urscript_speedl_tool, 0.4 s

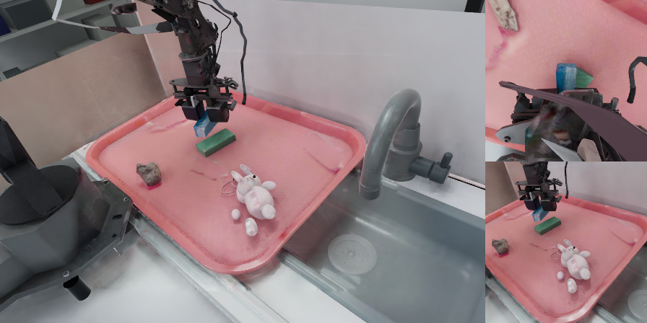R -100 255 436, -2 100 0, 94 2 -34, 13. Camera 316, -10 64 76, 99 16 0

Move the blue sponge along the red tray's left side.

speedl(in_tool([0.016, -0.136, 0.016, -0.01, 0.00, 0.57]), a=5)
rq_move(255)
